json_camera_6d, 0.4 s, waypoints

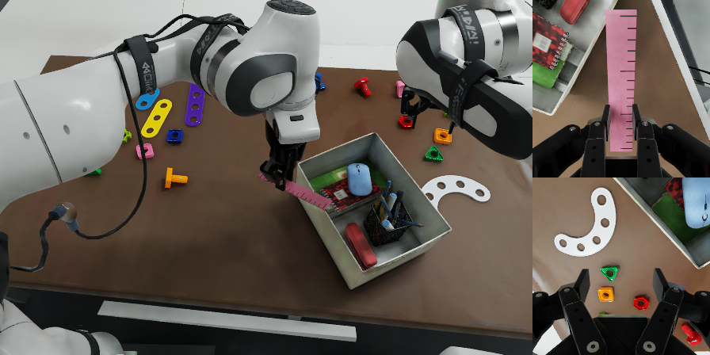R 358 -109 760, 19 56 81, -91 -21 36, 70. L 37 6 724, 1 69 72, -57 59 -57, 27. Camera 847, -2 -51 -86
{"right": {"position": [0.358, -0.109, 0.760], "rotation": [-0.370, 0.800, -0.472, -0.910, -0.210, 0.357], "gripper": 0.070}, "left": {"position": [0.037, 0.006, 0.724], "rotation": [0.820, 0.407, -0.402, -0.572, 0.593, -0.566], "gripper": 0.027}}

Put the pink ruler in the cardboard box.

{"right": {"position": [0.411, -0.127, 0.755], "rotation": [-0.447, 0.769, -0.456, -0.889, -0.325, 0.323], "gripper": 0.070}, "left": {"position": [0.055, -0.001, 0.726], "rotation": [0.792, 0.438, -0.425, -0.610, 0.565, -0.556], "gripper": 0.000}}
